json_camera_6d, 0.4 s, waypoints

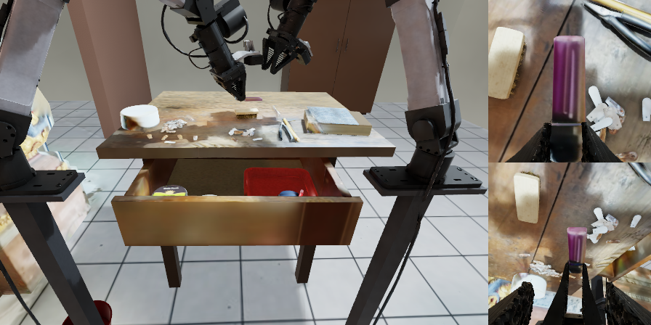R 72 -266 702, -44 83 33, 40 52 -76, 50. L -12 -186 700, 41 67 62, 44 45 -77, 21. Camera 286, 2 -87 -50
{"right": {"position": [0.072, -0.266, 0.702], "rotation": [0.804, 0.199, 0.561, 0.401, 0.515, -0.758], "gripper": 0.050}, "left": {"position": [-0.012, -0.186, 0.700], "rotation": [0.799, -0.591, 0.109, 0.441, 0.455, -0.774], "gripper": 0.021}}

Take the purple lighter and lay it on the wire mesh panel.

{"right": {"position": [0.071, -0.258, 0.699], "rotation": [0.815, 0.211, 0.539, 0.403, 0.462, -0.790], "gripper": 0.050}, "left": {"position": [0.002, -0.198, 0.698], "rotation": [0.788, -0.612, 0.068, 0.425, 0.461, -0.779], "gripper": 0.014}}
